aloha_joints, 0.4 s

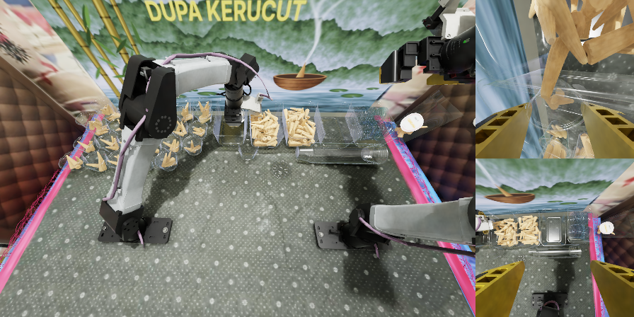R joints -14 76 98 -82 -6 -11, 275 -356 317, 50 -1 -86, -2 -100 0, 94. L joints -35 135 115 -56 -10 56, 434 37 52, 29 1 -96, -96 2 -29, 69. Camera -82 5 557, 52 2 -85, 3 -100 -1
[-0.620, 2.351, 2.002, -0.984, -0.182, 0.985, 0.73, -0.236, 1.329, 1.710, -1.436, -0.108, -0.188, 1.00]

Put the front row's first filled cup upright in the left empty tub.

[-0.620, 2.351, 1.996, -0.978, -0.182, 0.985, 0.84, -0.236, 1.329, 1.710, -1.436, -0.108, -0.188, 1.00]
